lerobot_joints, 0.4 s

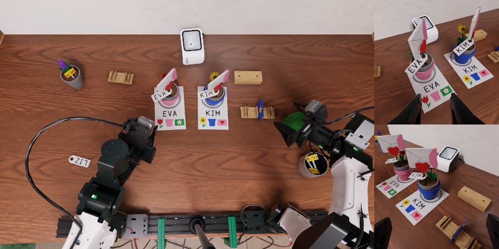R joints -35 71 43 -26 -68 -52, 301 -268 227, 70 64 -31, 68 -74 0, 87. L joints -20 40 28 -13 7 4, 266 130 230, 81 -42 -41, -46 -89 -2, 27. Camera 32 51 926, 33 -3 -94, -2 -100 3
{"right_j1.pos": -34.7, "right_j2.pos": 70.9, "right_j3.pos": 43.0, "right_j4.pos": -26.3, "right_j5.pos": -68.2, "right_j6.pos": -52.1, "right_grip.pos": 95, "left_j1.pos": -20.4, "left_j2.pos": 39.7, "left_j3.pos": 28.2, "left_j4.pos": -12.5, "left_j5.pos": 6.6, "left_j6.pos": 3.6, "left_grip.pos": 30}

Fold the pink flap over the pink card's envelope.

{"right_j1.pos": -34.7, "right_j2.pos": 70.9, "right_j3.pos": 43.0, "right_j4.pos": -26.3, "right_j5.pos": -68.2, "right_j6.pos": -52.1, "right_grip.pos": 96, "left_j1.pos": -18.4, "left_j2.pos": 33.0, "left_j3.pos": 26.4, "left_j4.pos": -14.2, "left_j5.pos": 6.9, "left_j6.pos": 2.4, "left_grip.pos": 31}
